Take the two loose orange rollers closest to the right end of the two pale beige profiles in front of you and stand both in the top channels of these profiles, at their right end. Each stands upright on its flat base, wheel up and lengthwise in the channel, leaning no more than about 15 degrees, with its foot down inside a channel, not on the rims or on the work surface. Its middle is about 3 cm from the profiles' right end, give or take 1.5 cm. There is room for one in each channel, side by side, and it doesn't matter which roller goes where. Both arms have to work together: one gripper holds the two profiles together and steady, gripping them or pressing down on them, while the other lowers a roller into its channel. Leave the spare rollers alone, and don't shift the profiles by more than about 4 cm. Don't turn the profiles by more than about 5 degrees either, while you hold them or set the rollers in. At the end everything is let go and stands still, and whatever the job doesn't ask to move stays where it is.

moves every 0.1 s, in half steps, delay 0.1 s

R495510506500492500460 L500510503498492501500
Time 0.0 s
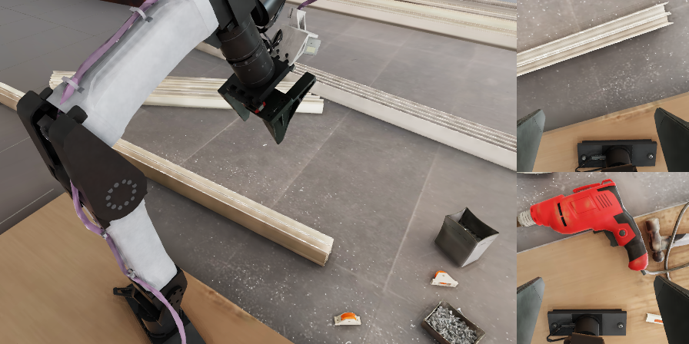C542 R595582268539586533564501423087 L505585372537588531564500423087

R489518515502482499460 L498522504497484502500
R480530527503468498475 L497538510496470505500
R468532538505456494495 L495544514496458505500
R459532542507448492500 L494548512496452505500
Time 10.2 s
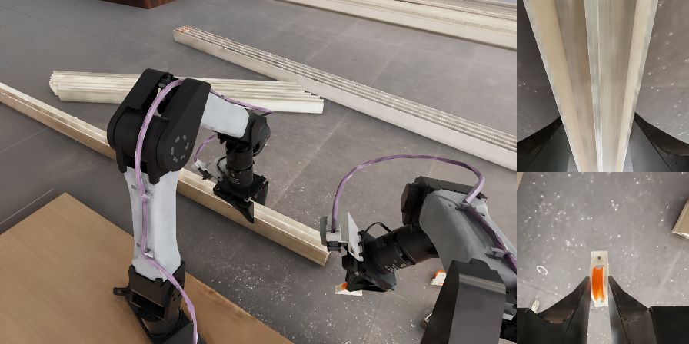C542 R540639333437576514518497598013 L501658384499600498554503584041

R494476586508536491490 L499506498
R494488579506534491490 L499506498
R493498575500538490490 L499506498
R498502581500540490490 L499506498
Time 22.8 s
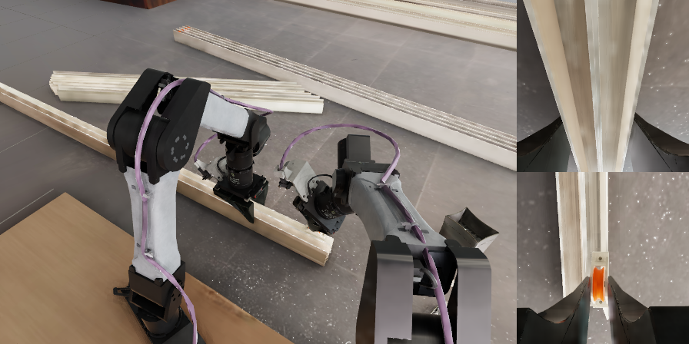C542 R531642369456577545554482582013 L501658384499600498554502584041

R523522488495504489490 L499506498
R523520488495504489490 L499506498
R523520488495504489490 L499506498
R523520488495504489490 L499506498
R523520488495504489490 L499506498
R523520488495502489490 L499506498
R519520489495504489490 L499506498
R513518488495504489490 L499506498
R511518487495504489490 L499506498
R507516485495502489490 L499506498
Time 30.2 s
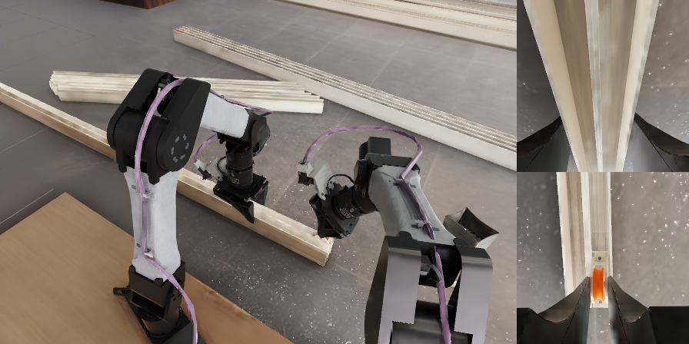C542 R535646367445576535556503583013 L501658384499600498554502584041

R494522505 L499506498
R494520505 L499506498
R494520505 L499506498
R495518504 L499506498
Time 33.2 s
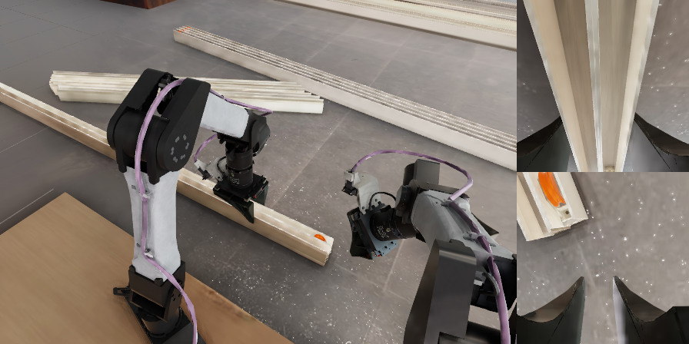C542 R556650358457577547582511557021 L501658384499600498554502584041

R593428484512542489500 L499506498
R600430484513544488500 L499506498
R587430486513538488500 L499506498
R595434480513540488540 L499506498
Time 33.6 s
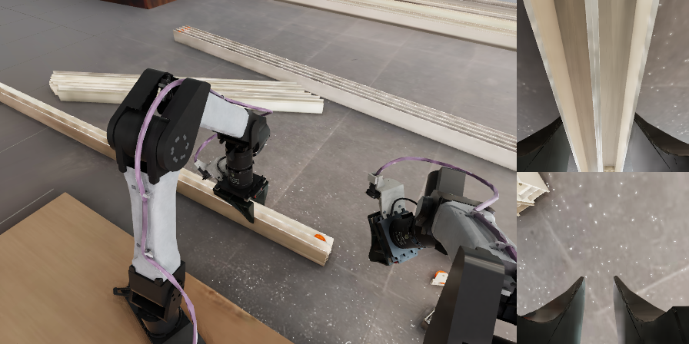C542 R566650354467578553590510541021 L501658384499600498554502584041

R600438481513544488540 L499506498
R586438482513538488540 L499506498
R592446480512540486519 L499506498
R596452479512542486510 L499506498
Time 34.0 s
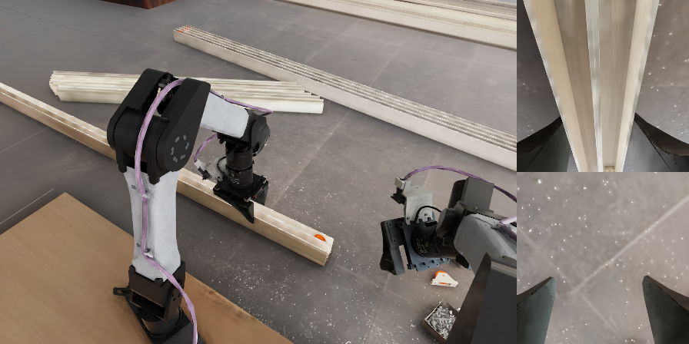C542 R577652351477578558596509526073 L501658384499600498554502584041

R587450480512538486500 L499506498
R588454478511540487500 L499506498
R581456482511536487500 L499506498
R578454485511534487500 L499506498
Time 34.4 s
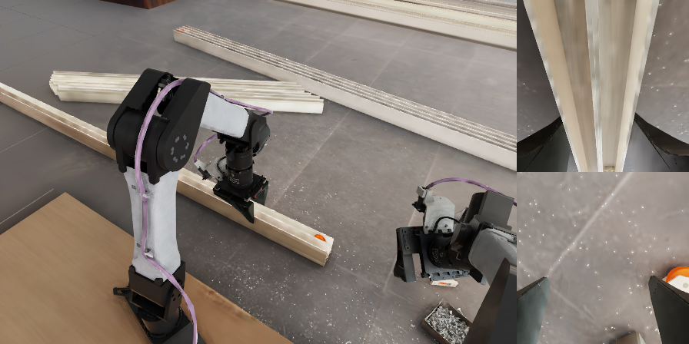C542 R586655347488579560599508510078 L501658384499600498554502584041

R568452487511528487500 L499506498
R562456487511526487500 L499506498
R556458489508522487500 L499506498
R554456490508522487500 L499506498
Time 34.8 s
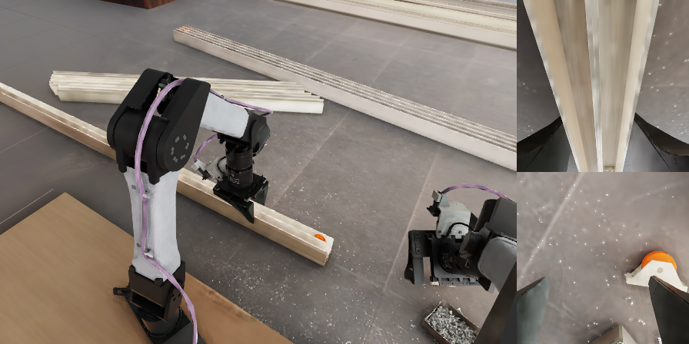C542 R592657345495579562600507500078 L501658384499600498554502584041

R556456491508520487500 L499506498
R554458490509520488500 L499506498
R553462488509520488500 L499506498
R552464489509518488500 L499506498
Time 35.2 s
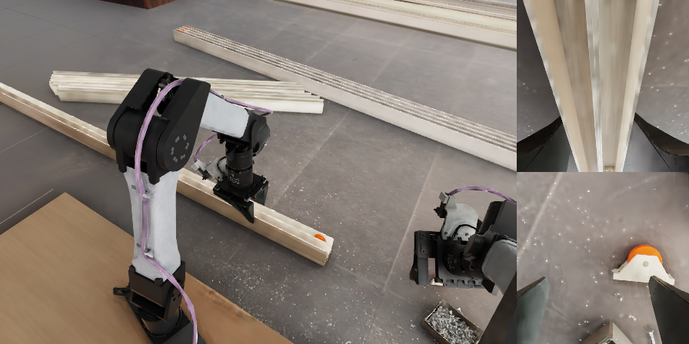C542 R595657345499578562600506495078 L501658384499600498554502584041

R549466489507518490500 L499506498
R543462491506514488500 L499506498
R538462492506512488500 L499506498
R536464491506512488500 L499506498
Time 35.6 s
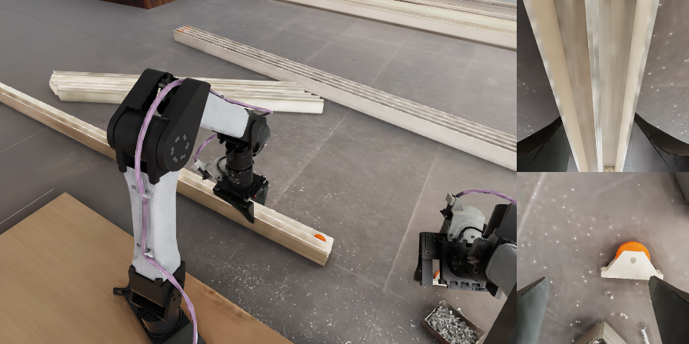C542 R597657344501578562599505491078 L501658384499600498554502584041

R534462492507510490500 L499506498
R534460495506510491500 L499506498
R535458497507510490500 L499506498
R530458497507508490500 L499506498
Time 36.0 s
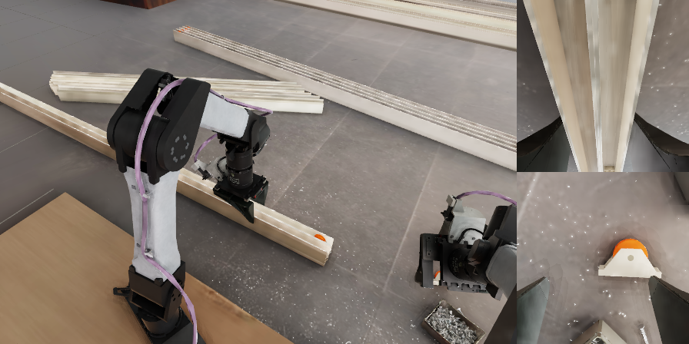C542 R598658343503579562599505490078 L501658384499600498554502584041

R523460501508506491500 L499506498
R511464502505502494500 L499506498
R504476502 L499506498
R501492502 L499506498
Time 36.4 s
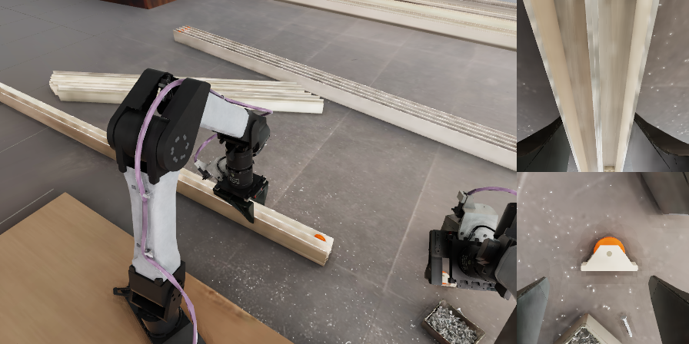C542 R602653343508576564599501487078 L501658384499600498554502584041

L499506498
L499506498
L499506498
L499506498
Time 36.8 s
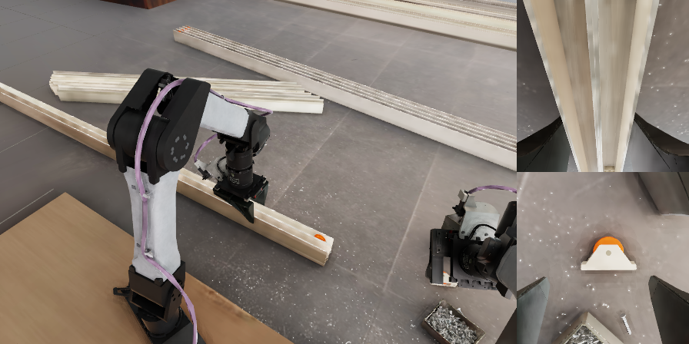C542 R601652343508576564599501487078 L501658384499600498554502584041

L499506498
L499506498
R508506507502500499500 L499506498
R517514510502502499500 L499506498
R516524508 L499506498
R513534508 L499506498
R507542502 L499506498
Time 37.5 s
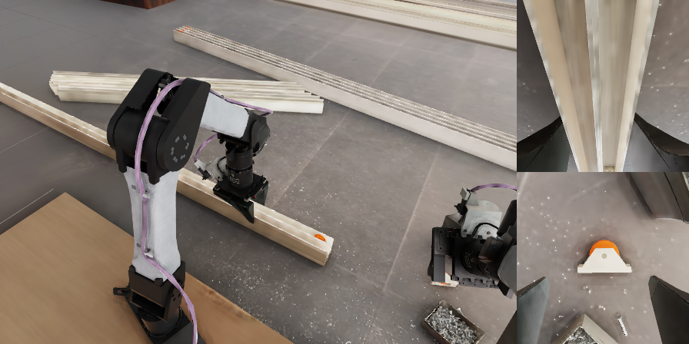C542 R602652343509575565599500486078 L501658384499600498554502584041

R500552497495500504500 L499506498
R499554496494500505500 L499506498
R498556494494500505500 L499506498
R498554494494500505500 L499506498
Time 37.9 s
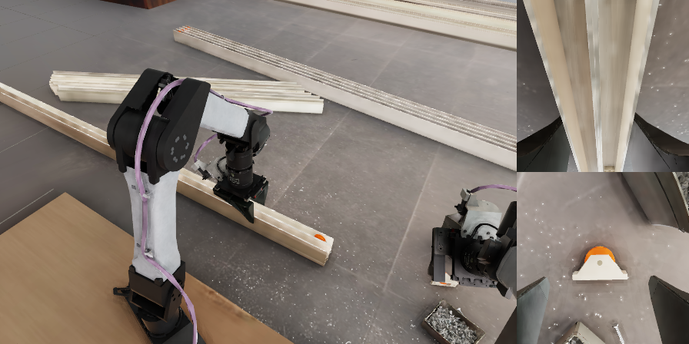C542 R604653344510575566599499486078 L501658384499600498554502584041

R498554494495500504500 L499506498
R497556492494500505500 L499506498
R496560491494500505500 L499506498
R493558488492500506500 L499506498
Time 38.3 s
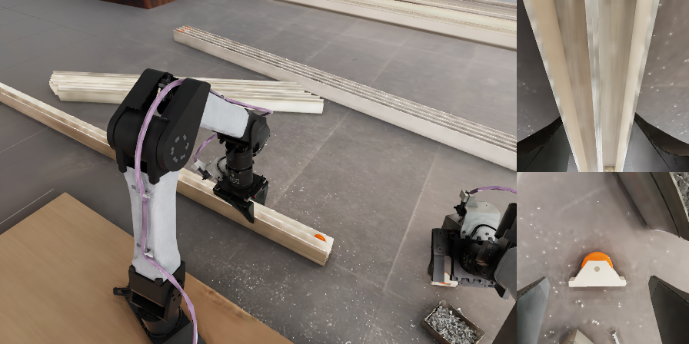C542 R604654346510574567599499486078 L501658384499600498554502584041

R492554486492500506500 L499506498
R492550486492500506500 L499506498
R492550486492500506500 L499506498
R492550486492500506500 L499506498
R491550484492500506500 L499506498
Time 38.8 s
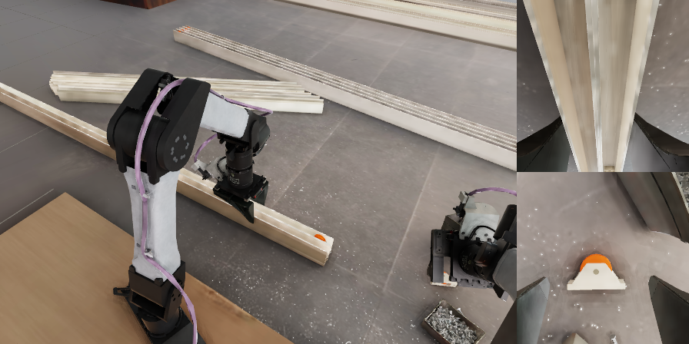C542 R605655346510574567599499486078 L501658384499600498554502584041

R491544484492502506500 L499506498
R495526489495500504500 L499506498
R499506498 L499506498
L499506498
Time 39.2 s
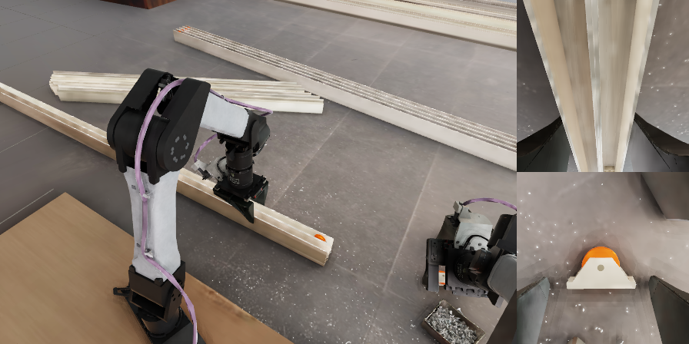C542 R603662344508576564599501486078 L501658384499600498554502584041

L499506498
L499506498
R500500500500500500460 L499506498
R500500500500500500460 L499506498
R500500500500500500460 L499506498
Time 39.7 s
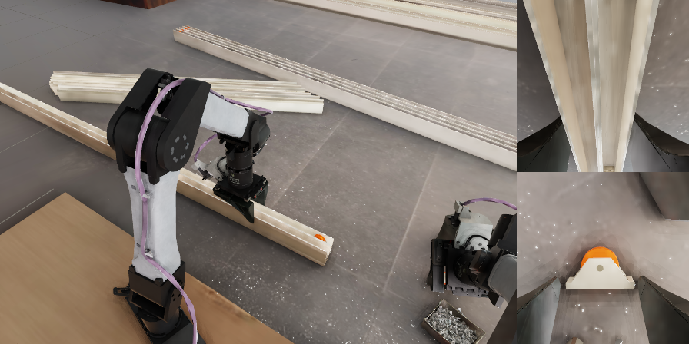C542 R603661344508576564599501486055 L501658384499600498554502584041

R500500500500500500460 L499506498
R500500500500500500460 L499506498
R500500500500500500460 L499506498
R487484502500506500490 L499506498
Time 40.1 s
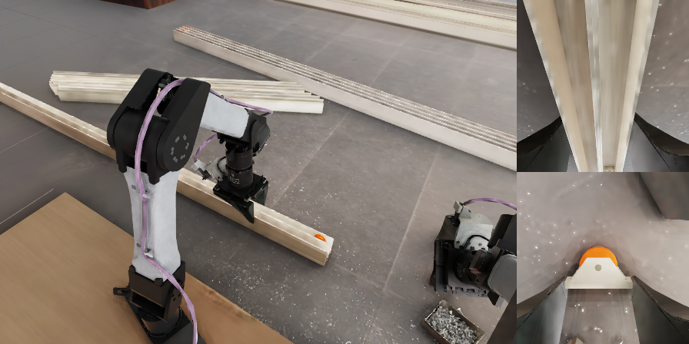C542 R603661344508576564599501486049 L501658384499600498554502584041

R475468503500510500490 L499506498
R449462505500520500490 L499506498
R424456508500528500490 L499506498
R422454515503528500490 L499506498
